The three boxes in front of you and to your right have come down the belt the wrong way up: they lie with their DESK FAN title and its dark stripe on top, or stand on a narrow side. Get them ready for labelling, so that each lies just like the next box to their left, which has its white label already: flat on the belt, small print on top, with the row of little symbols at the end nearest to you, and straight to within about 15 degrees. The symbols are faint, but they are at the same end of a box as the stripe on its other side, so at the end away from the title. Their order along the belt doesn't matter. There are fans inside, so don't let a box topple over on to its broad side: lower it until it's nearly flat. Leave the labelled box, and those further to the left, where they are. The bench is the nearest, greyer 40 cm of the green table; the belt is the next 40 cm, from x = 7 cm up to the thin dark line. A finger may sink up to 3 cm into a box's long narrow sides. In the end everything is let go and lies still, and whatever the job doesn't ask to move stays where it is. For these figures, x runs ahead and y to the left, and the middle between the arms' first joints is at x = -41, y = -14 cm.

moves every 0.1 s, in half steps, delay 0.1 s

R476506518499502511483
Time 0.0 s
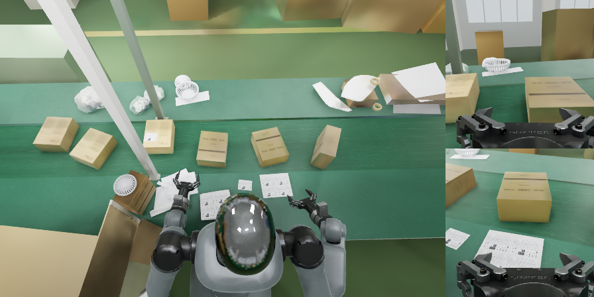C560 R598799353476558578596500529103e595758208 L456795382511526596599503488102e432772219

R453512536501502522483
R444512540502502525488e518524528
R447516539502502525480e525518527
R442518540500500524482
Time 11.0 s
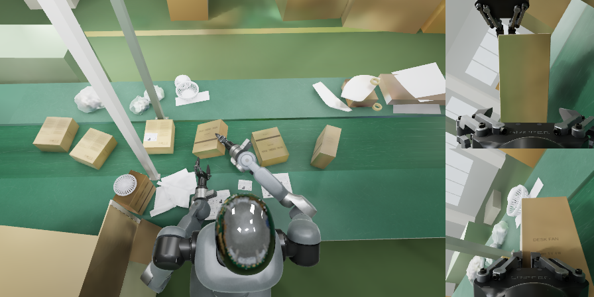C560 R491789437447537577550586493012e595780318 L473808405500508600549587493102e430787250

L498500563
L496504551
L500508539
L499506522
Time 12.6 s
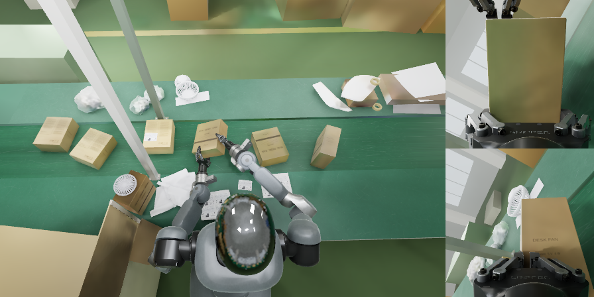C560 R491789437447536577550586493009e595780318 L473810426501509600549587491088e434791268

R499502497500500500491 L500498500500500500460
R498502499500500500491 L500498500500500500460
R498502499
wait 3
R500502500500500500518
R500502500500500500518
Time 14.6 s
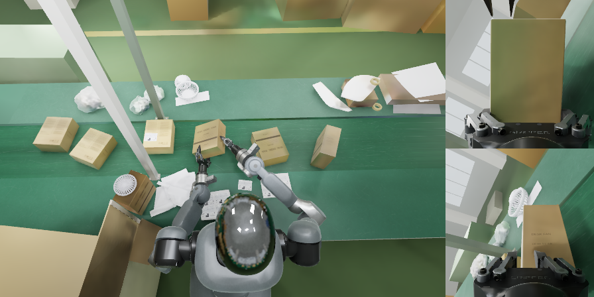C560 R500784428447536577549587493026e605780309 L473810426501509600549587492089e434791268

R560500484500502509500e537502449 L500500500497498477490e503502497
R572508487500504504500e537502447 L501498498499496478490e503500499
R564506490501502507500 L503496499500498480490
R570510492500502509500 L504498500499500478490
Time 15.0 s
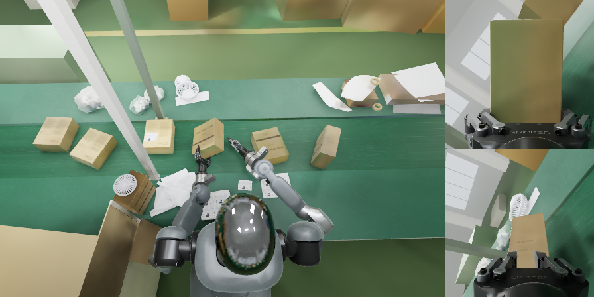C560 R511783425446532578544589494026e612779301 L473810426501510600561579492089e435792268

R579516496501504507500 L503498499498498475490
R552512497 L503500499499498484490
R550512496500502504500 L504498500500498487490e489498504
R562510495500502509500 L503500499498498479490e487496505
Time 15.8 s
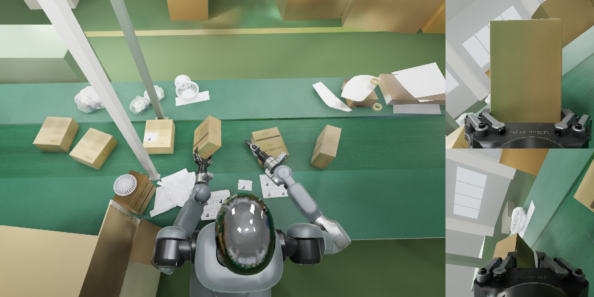C560 R535786423444524579534594495026e624775286 L473809426500511599581558493089e437792267

R582520498499504506500 L504498500498498475490e492498503
R552516497 L503496499500500485490e479494508
R554516498500504504500 L504494502501500487490
R562510493500502509500e510492467 L505496502498500479490
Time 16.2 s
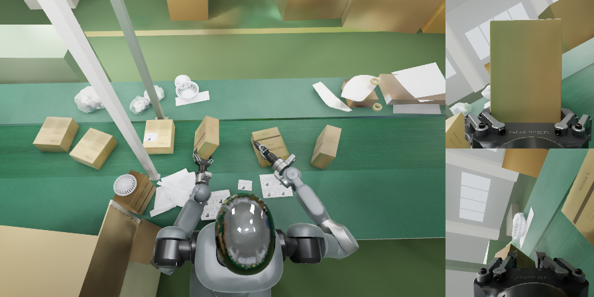C560 R546787422444520580529596496026e629772280 L473810426500512599589546494088e437792267

R579520494499504508500e513490466 L504496500500500476490
R555514499500504504500 L501496498500500485490e486496502
R554516498500502504500 L503500497498500486490e481496507
R563512496501502507500 L506496501499500482490
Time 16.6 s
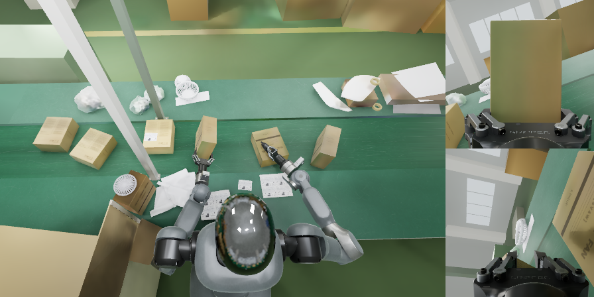C560 R557789422444517581524597496026e631770276 L473810426500513599594534495088e437792266

R582520498499504506500 L505492502502498477490
R554514496 L504496500500498485490
R556514497500504504500 L503500497498500486490e484496506
R563512496502502510500 L504500500498500479490e481496507
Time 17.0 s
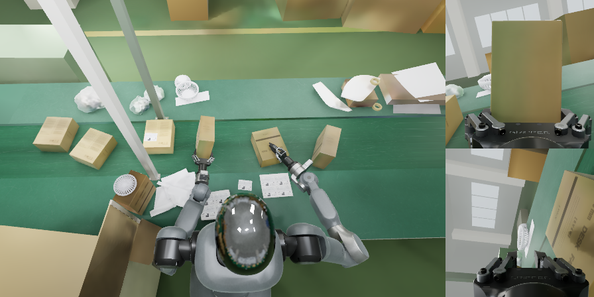C560 R569791421444514582520598497026e634767273 L473809426500513599598522497088e439793266

R579522496499504508500 L505492502501500478490
R556516497 L505492502500500485490
R554512496500502504500 L504496500500500485490
R563510496503502508500 L505498498501500478490e488498503
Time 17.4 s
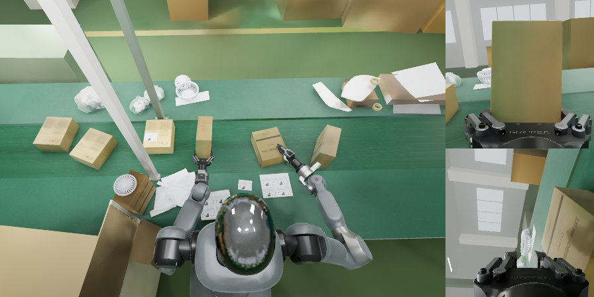C560 R581792420444509583513599498026e636764271 L473810426500515599600506499088e437792267

R582520498501504507500 L505498498500498476490e485496504
R554516496e520474505 L504496500500500487490
R555514499498504505500e523472508 L507492503500500485490
R563514498499502506500 L507492503501500478490
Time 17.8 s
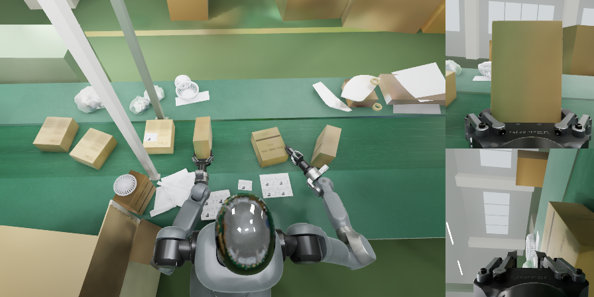C560 R593794419445505583507600499026e638762271 L473810426500516599600492501088e436792267

R576520497501504507500 L506492501500500476490e492498503
R569532503501504507500 L505496498498498471490e490498502
R559542510499502506500e502498534 L506494501498498466490
R529556518e495506544 L509496500497498463490
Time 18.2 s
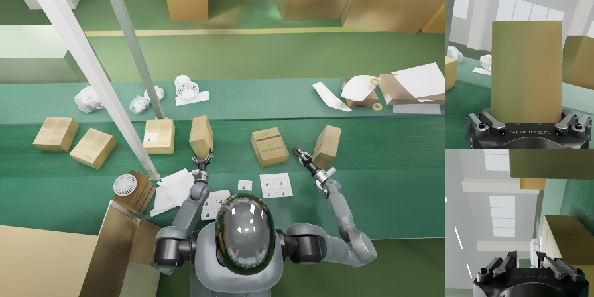C560 R605796419446501584502600501026e639761273 L472809426501517599597475504088e436792267

R508564526 L510500498497498463490
R488562525 L510502498498498466490e494498499
R489554524 L511502496497500472490e480496504
R494544519e487508538 L510502498498502479490
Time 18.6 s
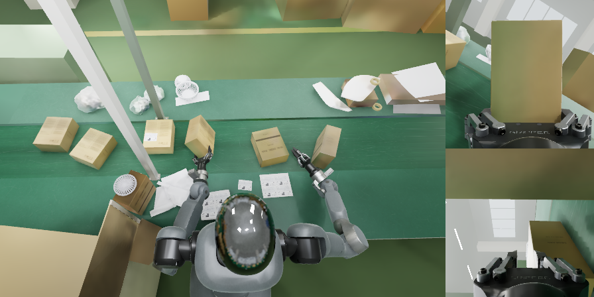C560 R607807423446500584501600500026e635765281 L472808427501518598586449508088e439793266

R498524510e504492526 L512502497499502488490
R501512503 L510502498498500481490
R504502500 L508502497497498468490e490498502
L511502496497498463490e486496502
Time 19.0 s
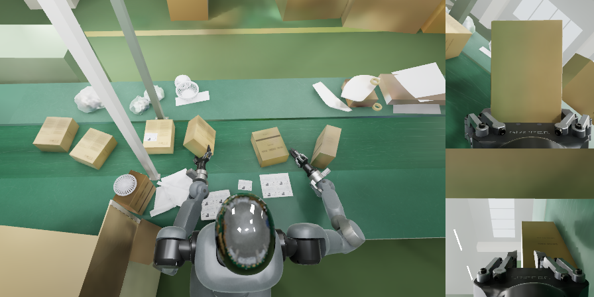C560 R606813425446500584500600500026e634765286 L472808427502519598578438510088e440793266

Re512484508 L510500498496498465490
Re515480511 L513498500496498465490
L512498499499498464490e498500499
L510496498499498464490e488498501
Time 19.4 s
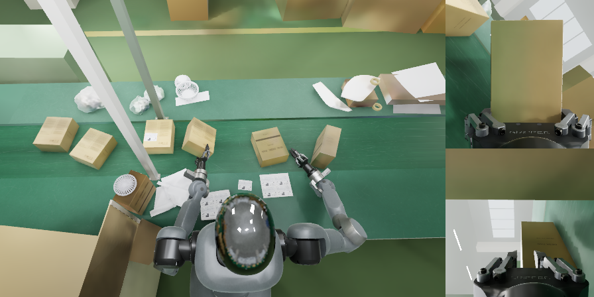C560 R606813425446500584501600500026e636763287 L473809426504522597555418516088e440793265

L504494500498498466490
L505490502499498464490
Re512482512 L506488501501496463490e498500499
Re514480513 L504488500501496463490e488498501
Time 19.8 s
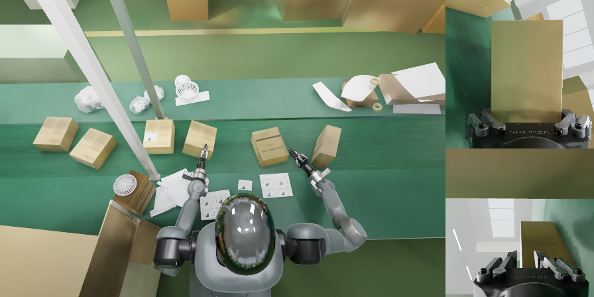C560 R606813425446501584501600500026e636763288 L473810426507524597533408520088e441793265

L504490502500498467490
L502496501500496471490
L502504501501496474490
L504514500500500485490e473494507
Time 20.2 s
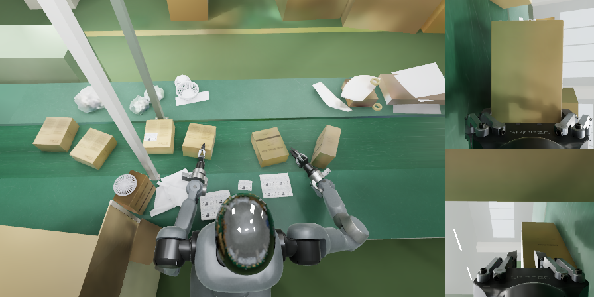C560 R606813425446501584501600500026e637761289 L473809426509524597506403523088e441793264

Re510484511 L502516501e455492512
Re510482511 L501508503
L507502503505502498490
L504504502
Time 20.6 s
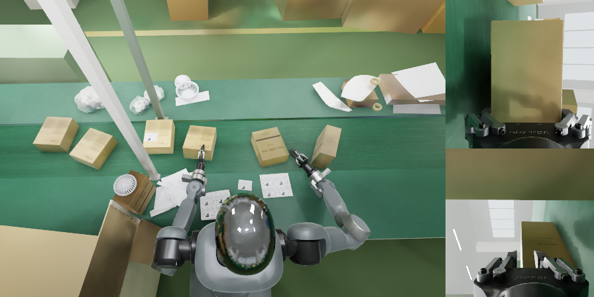C560 R606813425446501584501600500026e638759290 L473813426509524597501403524088e438792265

L504506502e476494509
L504508500501500498490e471492511
L504508500
Re507488510 L503506499
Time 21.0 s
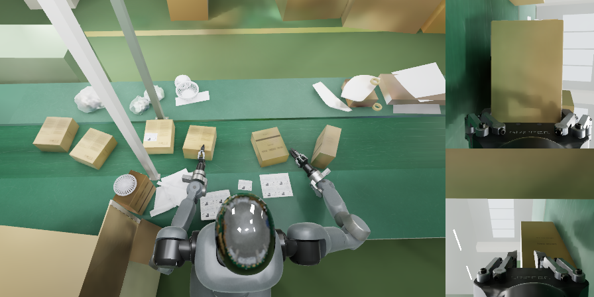C560 R606813425446501584500600500026e638759290 L473814427509523597499403523088e435792267

Re507488510 L503506499
L503506497
L503506497
L503506499
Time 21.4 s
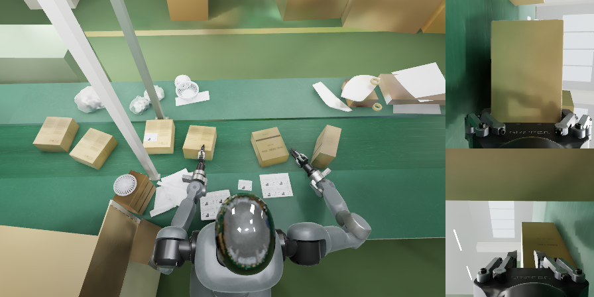C560 R606813425446500584501600500026e639758291 L473814427509522597499403523088e435792267

L503506499
L501504498
L501504498
L501504498
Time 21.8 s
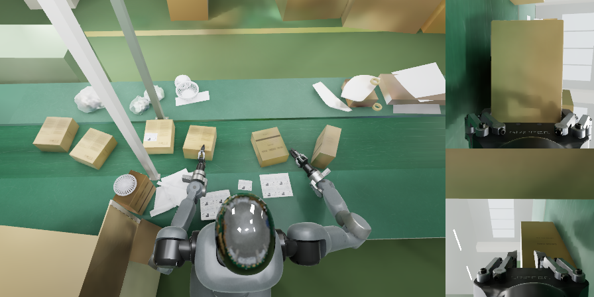C560 R606813425446501584500600500026e639758291 L473814427509522597500403522088e435792267

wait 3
R478500495 L500500500499492502490
R457500489 L497496501501484503490
R439500483 L495498502501478503490
R439498483 L490500502500476504490e517506516
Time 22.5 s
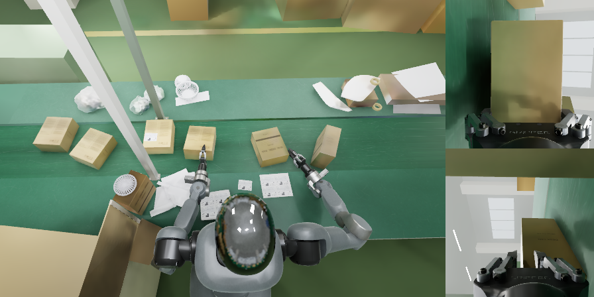C560 R601813424447501585501600500026e640757290 L474814426503522597500403522088e438792267

R463498490 L492500503499486502515e500500515
R485500495 L492500503499496502515
L490500502499498502512
L495488502
